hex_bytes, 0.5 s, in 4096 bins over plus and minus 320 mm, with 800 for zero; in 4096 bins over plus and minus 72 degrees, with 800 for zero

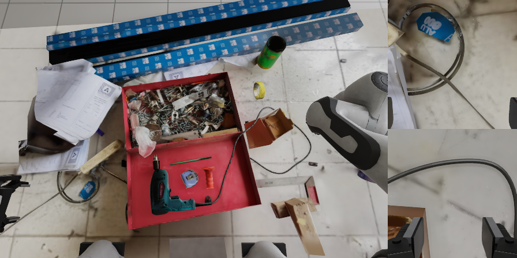R 467 765 225, 4 100 -4, 50 -5 -86, 44. L -504 633 -42, 0 100 0, -11 0 -99, 83. Camera 927, 0 96 27, 100 0 0

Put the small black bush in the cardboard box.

891A738EE803802B128C3800800800800800800042
